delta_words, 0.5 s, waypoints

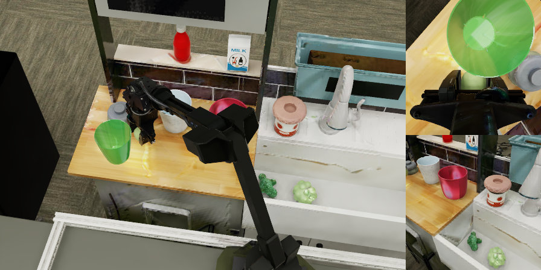R -135 892 634, -11 99 3, -59 -9 80, 32. Camera 1091, 0 82 58, 100 0 0

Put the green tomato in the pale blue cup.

R right 55 up 61 away 51 tipaway 3 tipright 2 close 32
